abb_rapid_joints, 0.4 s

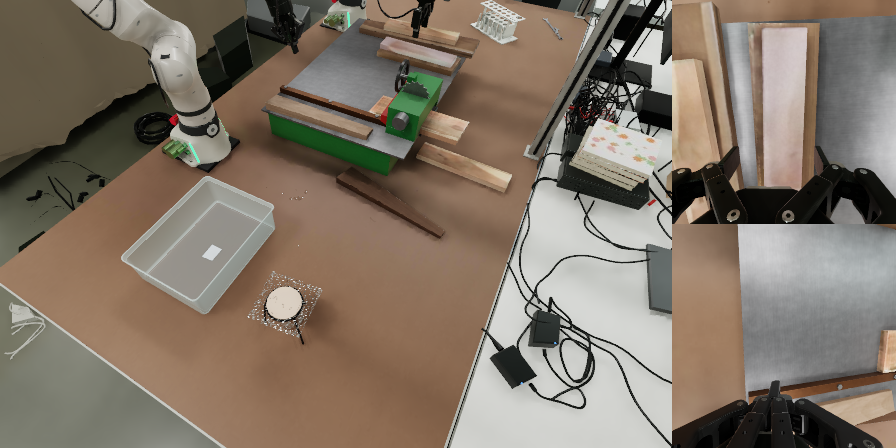R joints 42 -34 36 -156 4 132 -19, 142 -166 233, 30 0 -95, 95 2 30, 0. L joints -18 7 -19 -121 2 126 -38, 447 200 203, -1 1 -100, 0 -100 -1, 87. Camera 862 -1145 868, -30 52 -80, 87 49 -1
T_ROB_R: MoveAbsJ [41.8,-33.7,35.5,-156.2,3.6,132.5,-19.1], vmax, fine, tool0;
T_ROB_R: g_MoveTo 0.0;
T_ROB_L: MoveAbsJ [-18.4,6.9,-18.9,-121.1,2.1,126.1,-37.9], vmax, fine, tool0;
T_ROB_L: g_MoveTo 86.9;

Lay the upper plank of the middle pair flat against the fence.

T_ROB_R: g_MoveTo 0.3;
T_ROB_L: MoveAbsJ [-18.7,12.8,-18.5,-121.7,5.2,132.8,-38.4], vmax, fine, tool0;
T_ROB_L: g_MoveTo 87.8;
